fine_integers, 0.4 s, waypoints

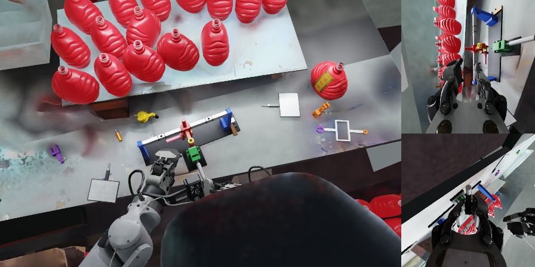R 308 -26 67, 46 67 -58, -13 70 70, 17. L 389 52 207, 76 -53 -38, -48 -4 -88, 24. Camera 163 35 1042, 31 -8 -95, -26 -97 0
30788,-2645,6710,891,24254,10462,1691,38881,5218,20712,-14009,18916,-14890,2445

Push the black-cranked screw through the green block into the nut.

31558,-2500,7106,1031,24405,10550,0,38854,5230,20705,-14025,18927,-14862,2491
